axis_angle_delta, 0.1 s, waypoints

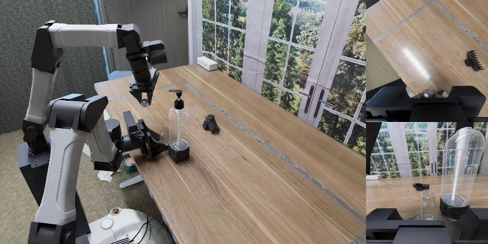R 398 21 22, 99 -13 1, -13 -99 -2, 55. L 380 125 152, 29 33 -89, 74 -67 -1, 31. Camera 97 -627 603, 42 71 -56, 86 -51 0

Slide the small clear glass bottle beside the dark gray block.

right position: -1.2 0.2 0.1; rotation: -0.63 0.78 0.08 0.6; gripper: 5.4
left position: 0.9 -0.5 -2.0; rotation: -0.49 -0.05 0.87 0.5; gripper: 1.2
